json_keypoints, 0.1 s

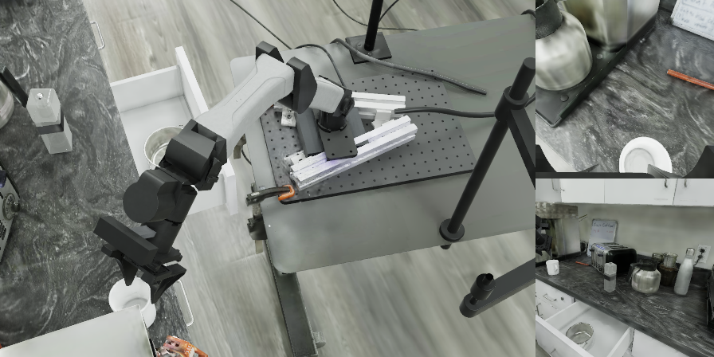R 432 407 332, 56 52 -64, 69 -72 1, 51. Camera 321 874 1334, -11 -53 -84, -98 19 0
{"arm": {"points": [365.5, 344.4, 409.2, 408.1, 432.8, 331.6, 456.8, 381.7, 332.3]}}

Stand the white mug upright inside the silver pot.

{"arm": {"points": [364.4, 347.0, 394.9, 405.0, 432.9, 313.6, 453.0, 381.7, 313.7]}}
